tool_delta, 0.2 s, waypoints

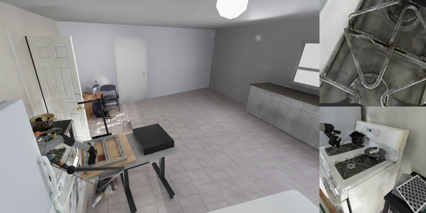R -978 1009 886, -39 87 -29, -60 0 80, 74. Camera 1047, 0 38 93, 100 0 0

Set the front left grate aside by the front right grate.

R498500505500499500500
